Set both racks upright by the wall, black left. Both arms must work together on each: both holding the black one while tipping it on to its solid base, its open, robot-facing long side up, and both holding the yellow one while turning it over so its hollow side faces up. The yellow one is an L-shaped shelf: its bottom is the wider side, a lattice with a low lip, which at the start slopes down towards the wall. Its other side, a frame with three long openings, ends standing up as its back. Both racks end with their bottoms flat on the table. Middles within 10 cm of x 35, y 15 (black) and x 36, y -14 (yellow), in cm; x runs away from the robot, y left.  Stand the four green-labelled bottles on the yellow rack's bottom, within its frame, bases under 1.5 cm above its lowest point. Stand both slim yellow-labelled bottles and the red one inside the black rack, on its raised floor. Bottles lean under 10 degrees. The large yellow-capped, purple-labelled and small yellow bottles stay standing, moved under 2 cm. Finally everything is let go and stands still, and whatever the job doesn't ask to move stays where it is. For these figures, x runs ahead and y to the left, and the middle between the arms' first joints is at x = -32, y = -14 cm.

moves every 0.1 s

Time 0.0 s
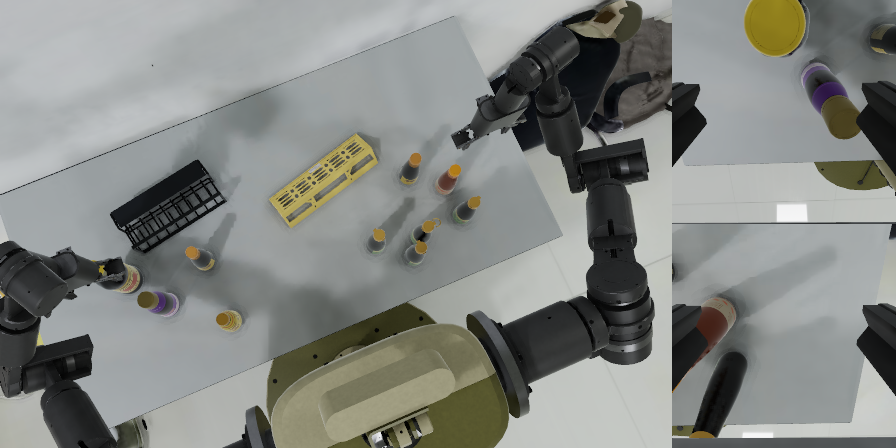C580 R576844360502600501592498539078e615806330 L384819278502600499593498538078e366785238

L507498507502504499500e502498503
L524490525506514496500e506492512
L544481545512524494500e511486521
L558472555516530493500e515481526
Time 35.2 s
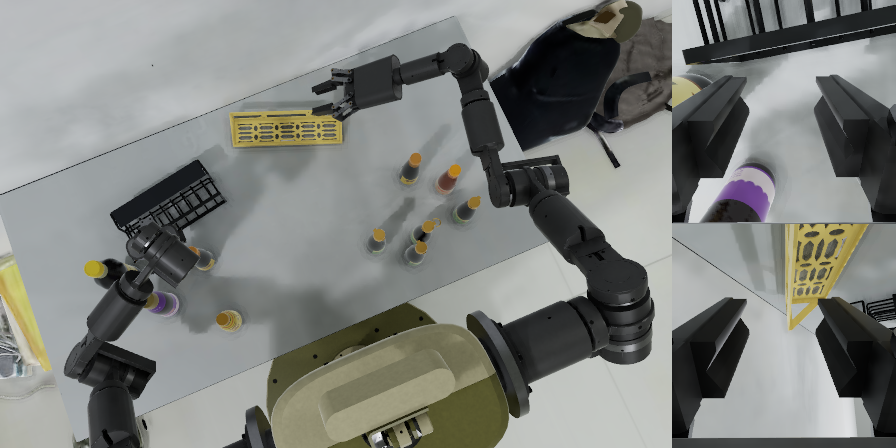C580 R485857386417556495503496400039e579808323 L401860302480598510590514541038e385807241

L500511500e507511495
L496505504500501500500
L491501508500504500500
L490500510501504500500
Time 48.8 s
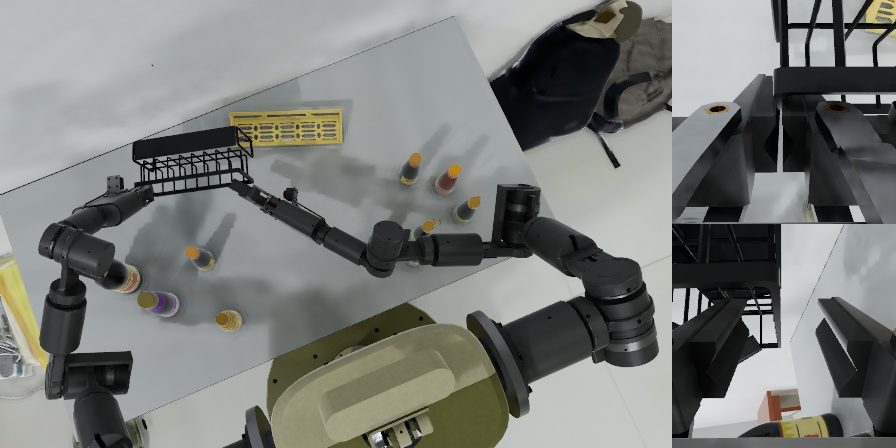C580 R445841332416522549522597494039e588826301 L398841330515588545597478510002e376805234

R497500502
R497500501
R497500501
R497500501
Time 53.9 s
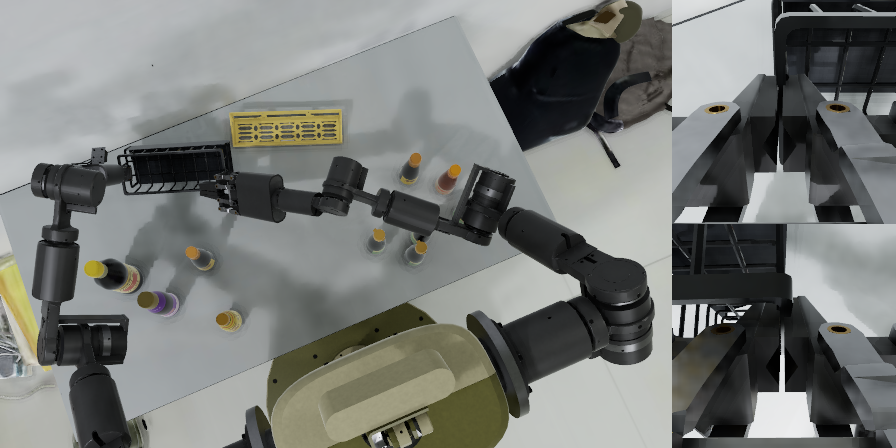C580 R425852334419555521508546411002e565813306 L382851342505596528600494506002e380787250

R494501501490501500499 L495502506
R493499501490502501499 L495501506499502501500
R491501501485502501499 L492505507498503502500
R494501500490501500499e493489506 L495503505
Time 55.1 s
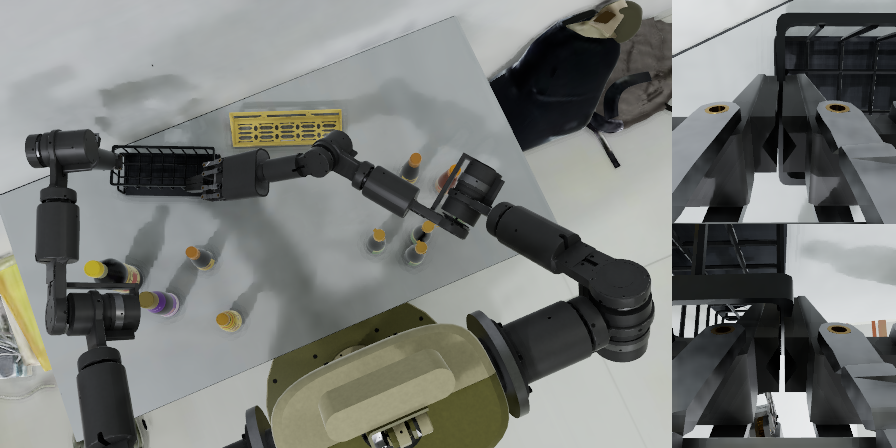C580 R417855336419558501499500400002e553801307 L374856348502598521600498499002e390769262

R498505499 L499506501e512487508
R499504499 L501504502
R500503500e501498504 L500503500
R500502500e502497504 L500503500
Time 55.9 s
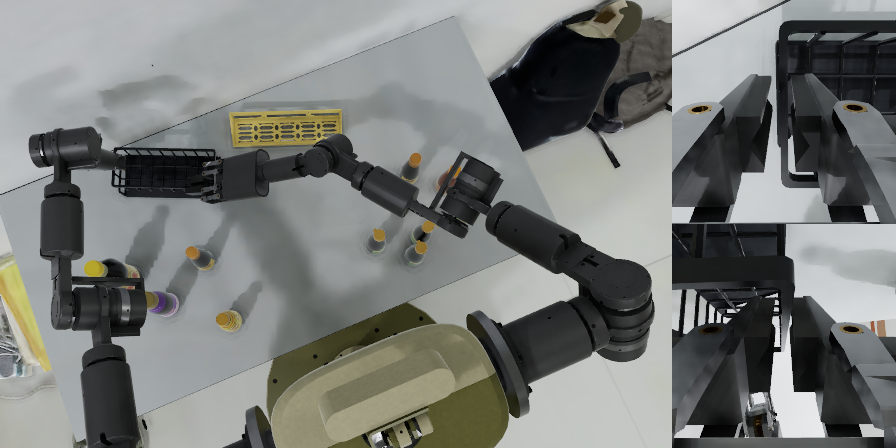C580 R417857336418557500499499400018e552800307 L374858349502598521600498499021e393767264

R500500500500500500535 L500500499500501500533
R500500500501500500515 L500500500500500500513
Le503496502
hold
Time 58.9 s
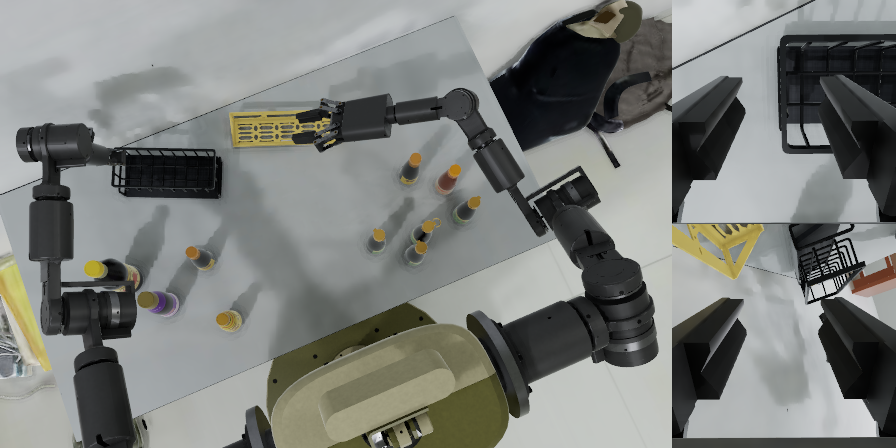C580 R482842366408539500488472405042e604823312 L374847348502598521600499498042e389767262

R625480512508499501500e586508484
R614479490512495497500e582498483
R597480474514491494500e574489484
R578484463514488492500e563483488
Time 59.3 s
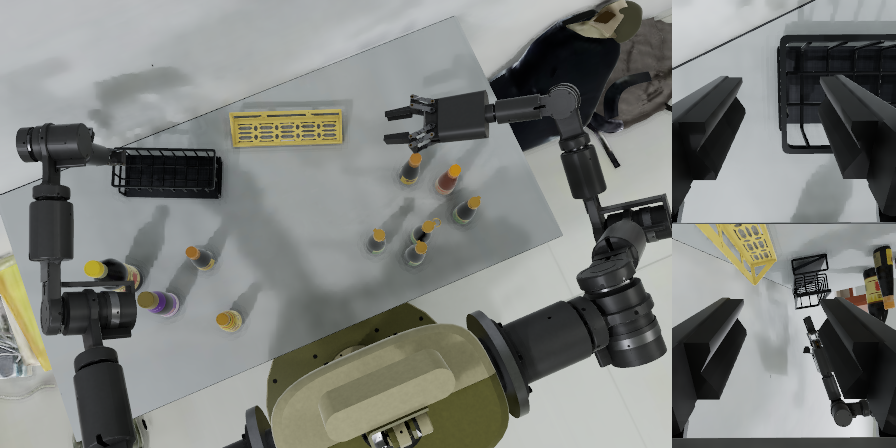C580 R527833360410544499496490401042e635822305 L374847348502598521600499499042e389767262

R560489461511487491500e550481491
R542494465508489492500e535483495
R523497478505493495500e520490496
R508500491502497498500e507496499
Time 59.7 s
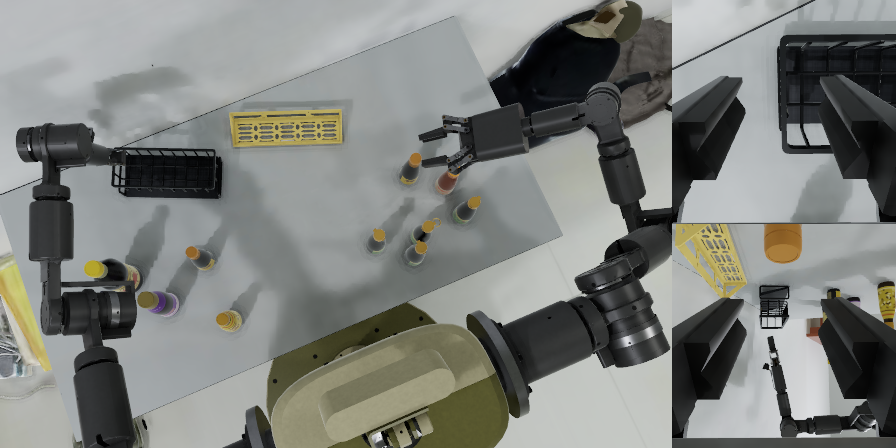C580 R542830348415553493509501400042e649817302 L374847348502598521600499499042e389767262

R501500498
hold
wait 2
L503501499500502499500e500500500
L513503497500507496500e496506497
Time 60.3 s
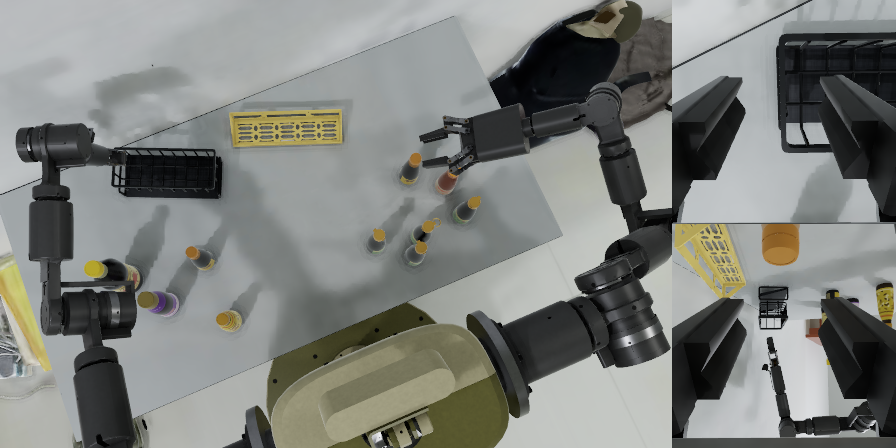C580 R542830348415553493509501400042e649817302 L375847348503598521600497496042e388768261

L526505494501512492500e492513494
L536505489502517488500e487522489
L543503483504522486500e485527485
L547497477506526485500e482531480
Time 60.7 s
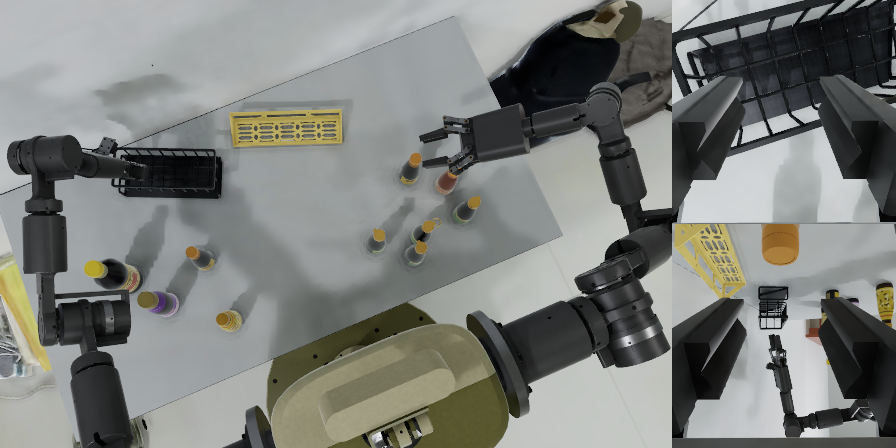C580 R542830348415553493509501400042e649817302 L392848342527594521592481467042e384776256

L547492470509530485500e482532477
L544485464512531486500e482532474
L540481457514532487500e483531471
L535479451515533489500e485529471
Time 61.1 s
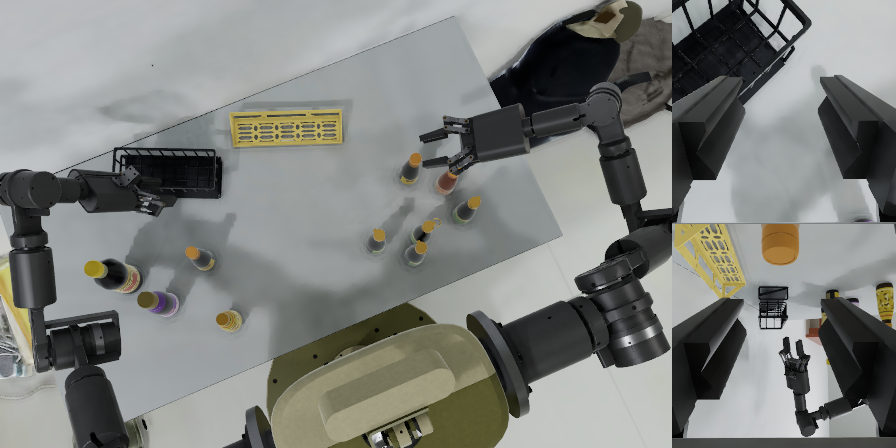C580 R542830348415553493509501400042e649817302 L410841326554582517560476424042e376789245

L529478448516531491500e487526471
L523480447517529493500e488523471
L517484449515526494500e490519473
L512487456512522496500e492514478
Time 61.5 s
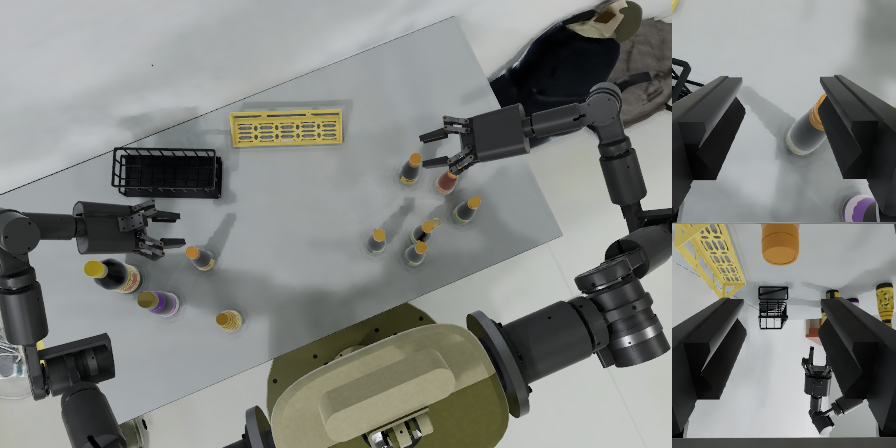C580 R542830348415553493509501400042e649817302 L419833305568573509521493403042e372798235

L508490466510516498500e494510483
L505495480506509499500e497507489
L502499492502503499500e499503496
hold
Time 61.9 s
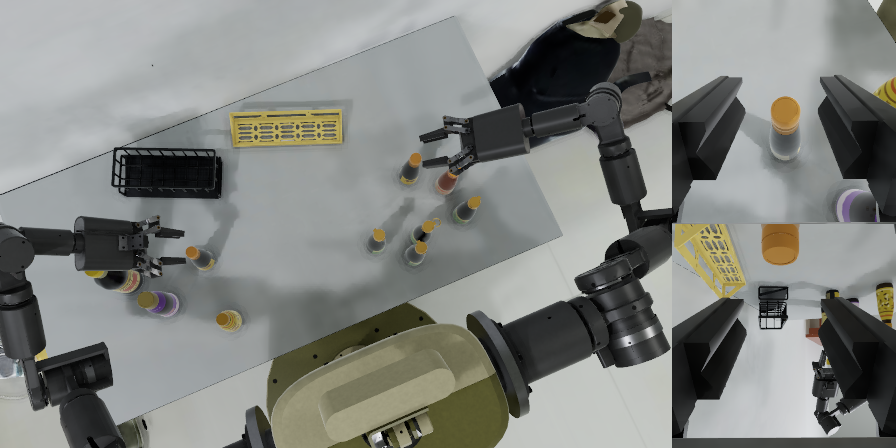C580 R542830348415553493509501400042e649817302 L421831297570571507510500400042e370801231

hold
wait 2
R499505501 L501506500
R499511501 L503512500
R499513500 L504514500
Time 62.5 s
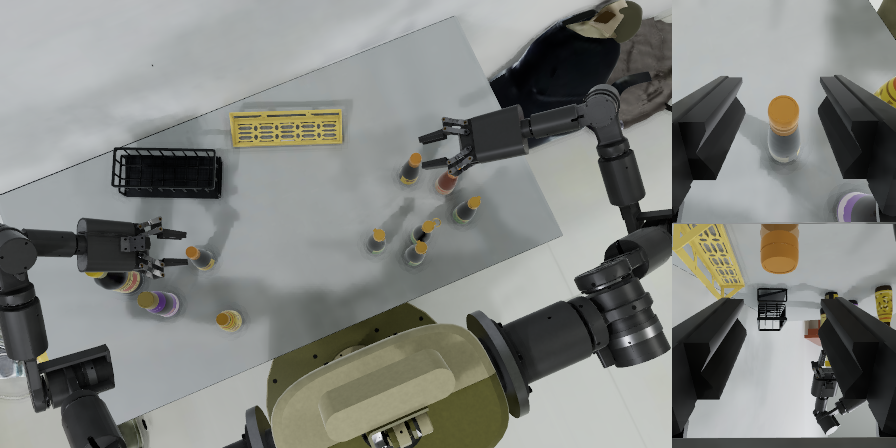C580 R542833348415553492510501400042e649818301 L422833297571570507509500400042e371802230

R498513500 L503514500
R498511500 L503512499
R499511500 L503512499
R499513500 L503513500
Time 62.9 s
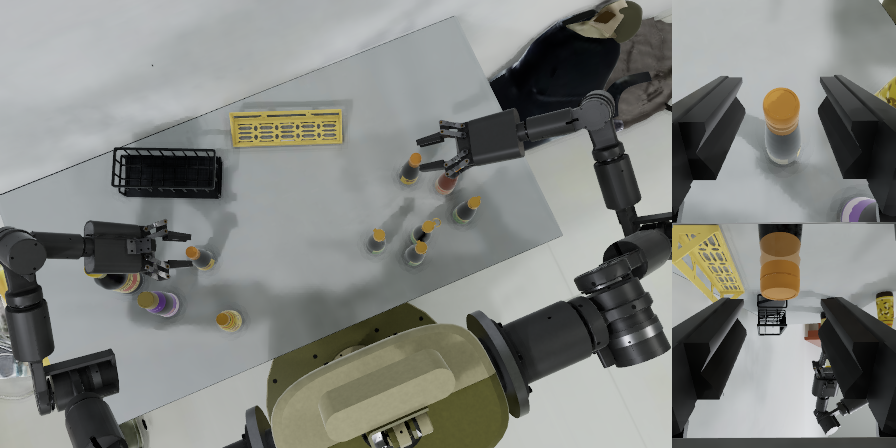C580 R541838348415553492510501400042e648819300 L423839297571570507509500400042e372805228

R498514500 L503514500
R498513500 L503514500
R498511500 L503512500
R499506500 L502506500
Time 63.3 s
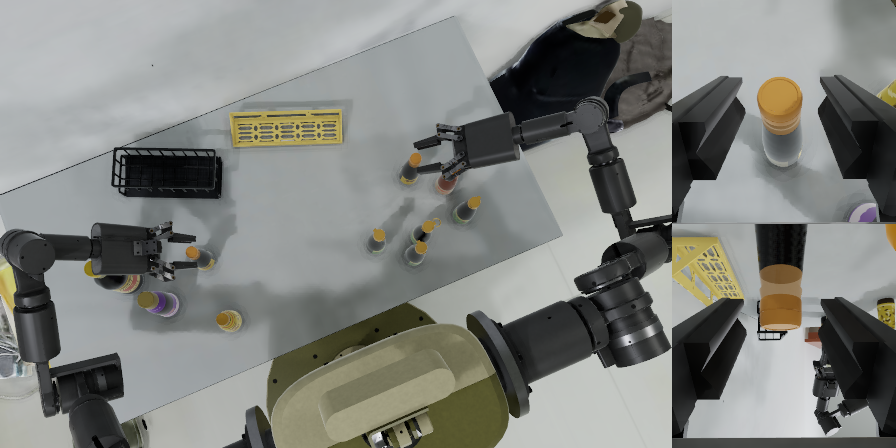C580 R541842348415553492509501400042e647821298 L424843297571570507509500400042e373807227

hold
R500500500500501500475 L500500500500500500475
R500500500500501500475 L500500500500500500475
R500500500500500500483 L500500500500500500483
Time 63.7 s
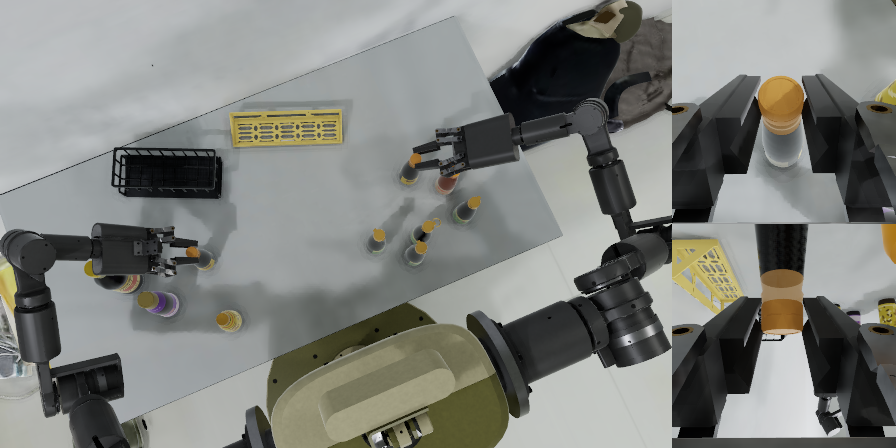C580 R541843348415553493509501400023e647821297 L424844297571570507509500400023e373807227

R500500500500500500495 L500500500500500500495
R500500500500500500495 L500500500500500500495
R500500500500500500495 L500500500500500500495
R500497500500500500505 L500494500500500500505
R500495500 L500488500
R500494500 L500486499
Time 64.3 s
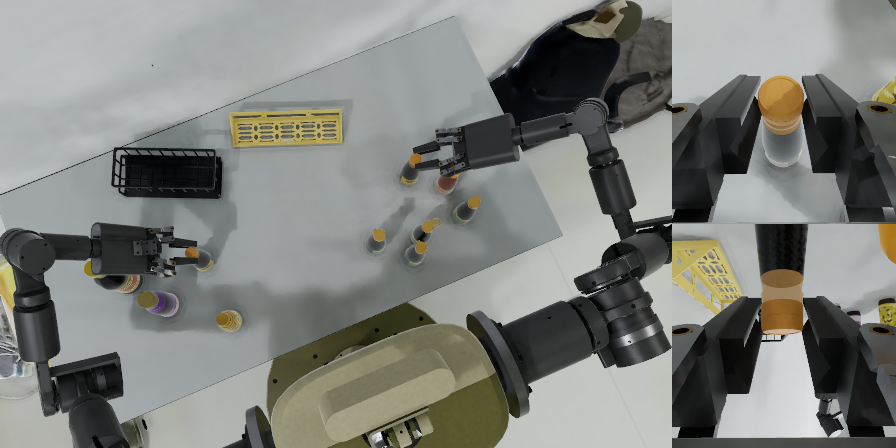C580 R541843348415553493509500400023e647821297 L424842297570571506509500400023e373806228

R500494500 L500485500
R500493500 L500485500
R500495500 L500490500
R500496500 L500491500
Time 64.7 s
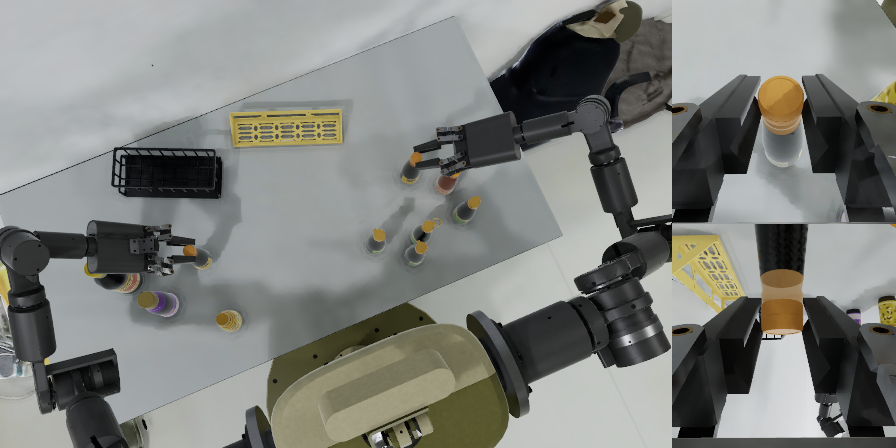C580 R541840348415553493509500400023e647820298 L424837297570571506509500400023e372804229

R500495500 L500488500
R500494500 L500487501
R500494500 L500489501
R500495500 L500490500
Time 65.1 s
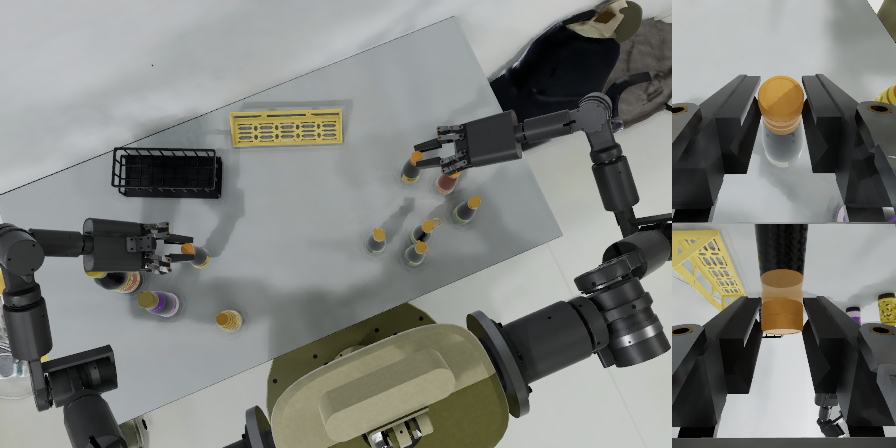C580 R541838348415553493509500400023e648820299 L424832297570571506509500400023e372802230

R500496500 L500490500
R500496500 L500491500
R500497500 L500495500
R500493500 L500492500
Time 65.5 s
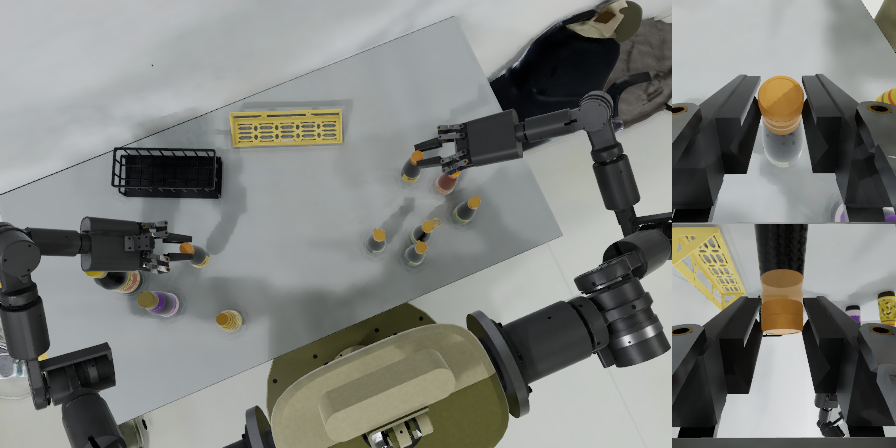C580 R541837348416553493509500400023e648819300 L424829297570571506509500400023e371801231

R500488500 L500488500
R500485500 L500485500
R500485500 L500485500
R500487501 L500487500
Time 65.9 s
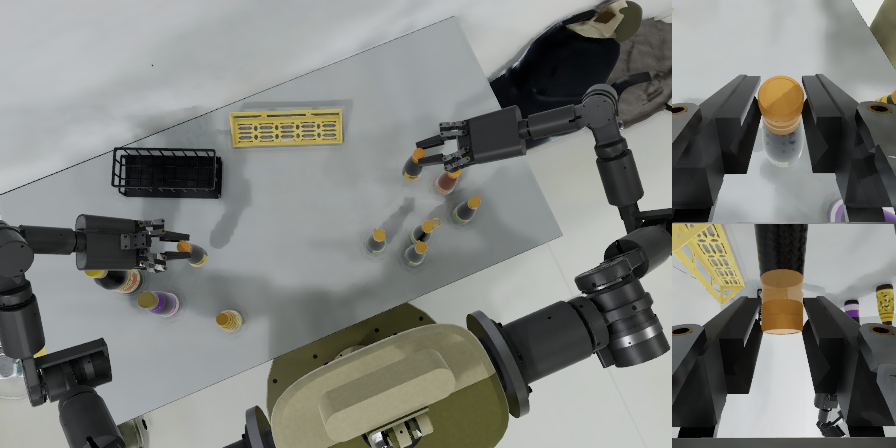C580 R541831348416553493509500400023e648817302 L424823297570571506509500400023e370798233

R500493501 L500494500
hold
hold
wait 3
L495498513499495501500e499495503
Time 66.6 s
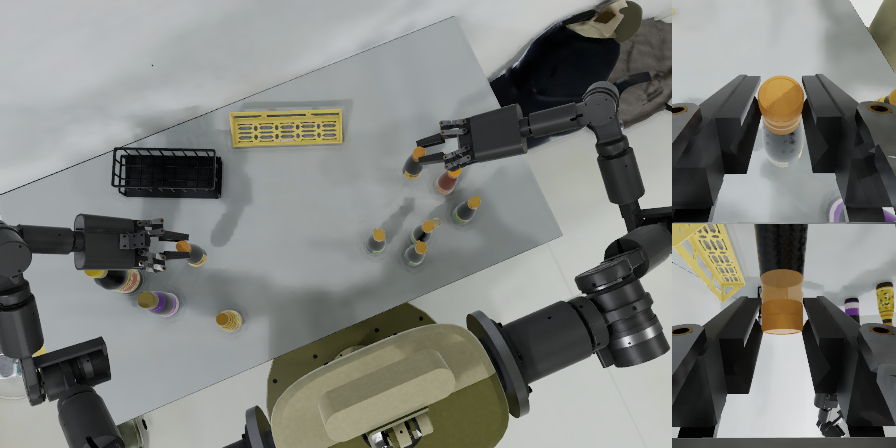C580 R541830348416553493509500400023e648817303 L424822298570571507510499401023e370797234

L480492547498480501500e497486509
L459484582498465501500e495476513
L437477599500456501500e494468515
L424471596502456501500e494467514
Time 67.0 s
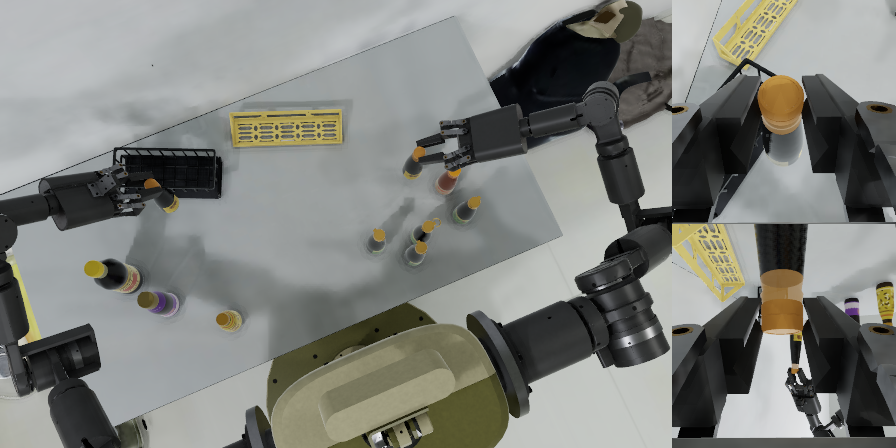C580 R541830348416553493509500400023e648817303 L404815332557572540559497420023e368788238

L427471577503463501500e496469512
L450478547503477501500e497480507
L480490517502491501500e499492502
L497497503
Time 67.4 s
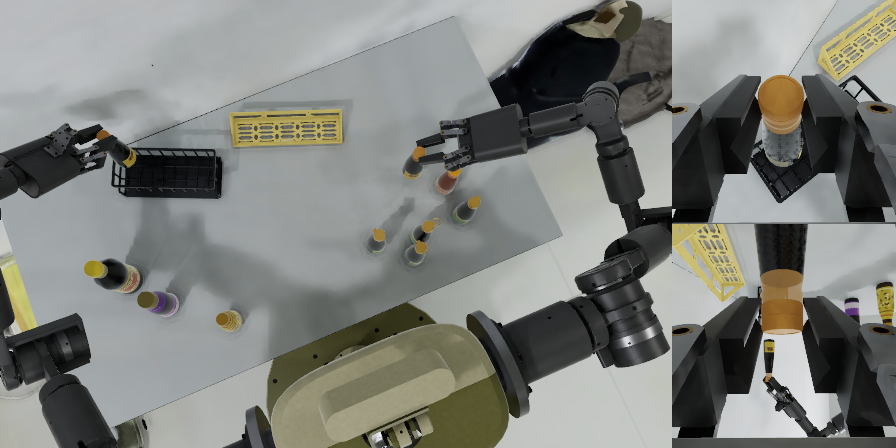C580 R541830348416553493509500400023e648817303 L387808349542571557580501440023e367780241

hold
hold
hold
hold
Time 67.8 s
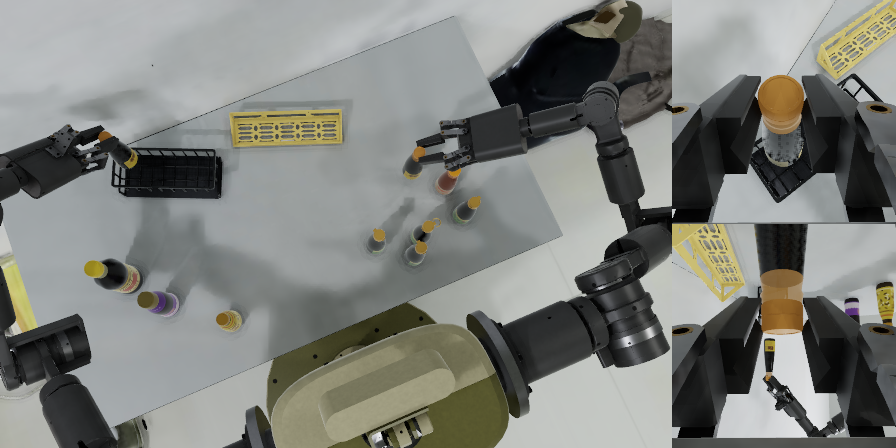C580 R541830348416553493509500400023e648817303 L387809349542572556580500440023e367781241

hold
R496500504499501500500e497501502
R487498516497505503500e488505504
R474495531495509506500e476510507
R461493542492512509500e463512512
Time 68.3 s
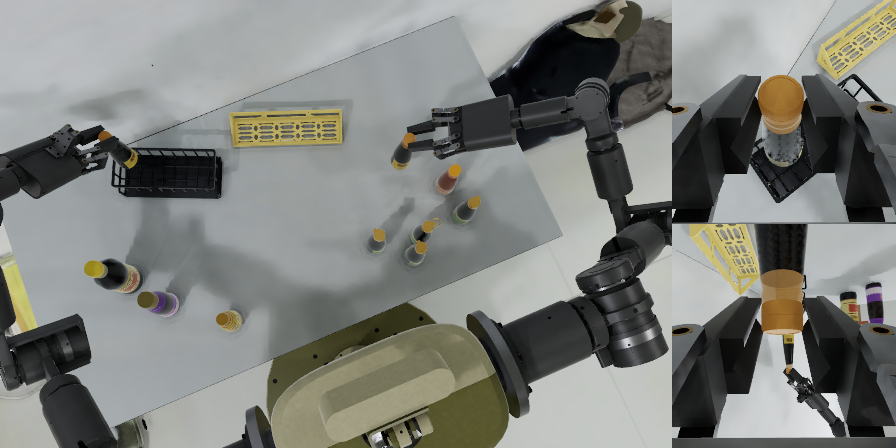C580 R534829357412548498499494400023e640819306 L387809349542571556580500440023e367781241

R446491549490513510500e450512516
R431491548488512510500e438508521
R414490542488510509500e428501523
R399489529488507507500e421492524
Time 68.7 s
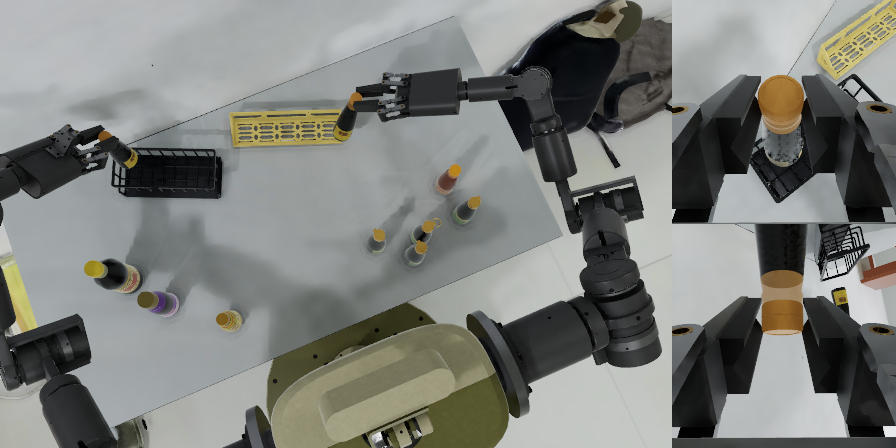C580 R503826377407536506484475404023e614820314 L387809349542571556580500440023e367781241

R387485512490503504500e416481523
R379481494493500500500e414469521
R377477476497497496500e415459515
R384476462503496494500e419451508
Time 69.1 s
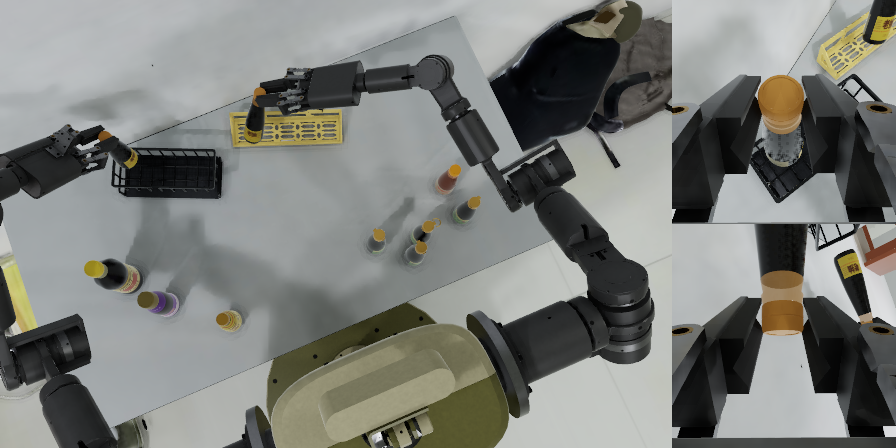C580 R453820373408539503484467407023e580807322 L387809349542571556580500440023e367781241

R395475453508495492500e428447500
R410477450512495491500e435445493
R427478453515495492500e446448488
R444480460516496493500e457454485
